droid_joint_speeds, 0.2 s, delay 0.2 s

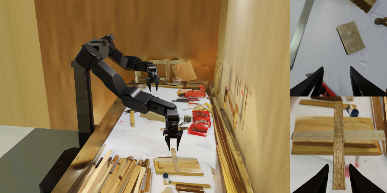R joints -53 12 -30 -30 5 -58 32, 539 -548 57, 8 -68 -72, -99 -12 0, 37. L joints 30 -51 -40 101 60 -39 -66, 369 212 115, 14 -45 -88, -95 -31 1, 46. Camera 539 -1823 807, -11 93 -34, 99 12 0

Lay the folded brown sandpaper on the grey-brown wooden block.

[0.04, -0.02, 0.10, -0.20, 0.19, -0.03, 0.37, 0.62, -0.08, 0.11, -0.04, 0.13, -0.14, 0.31, -0.01, 0.14]
